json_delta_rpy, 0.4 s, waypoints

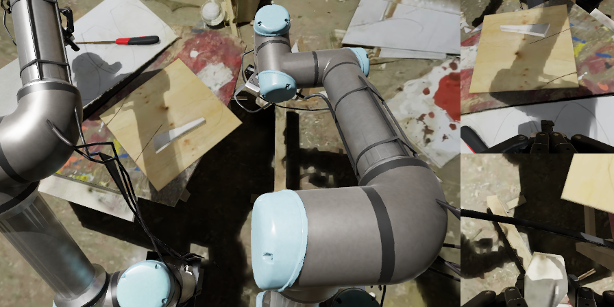R 559 5 475, 0 0 -100, 44 90 -1, 52. L 581 540 623, -18 -39 -90, -72 68 -15, 0. Camera 74 -3 1333, 32 10 -94, 12 -99 -7

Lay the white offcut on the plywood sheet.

{"right": {"position": {"x": -7.0, "y": 74.4, "z": 57.4}, "rotation": {"roll": 0.0, "pitch": -0.2, "yaw": 0.0}, "grip": 0.13}, "left": {"position": {"x": 0.1, "y": -0.6, "z": 0.0}, "rotation": {"roll": 0.8, "pitch": -0.4, "yaw": 0.0}}}
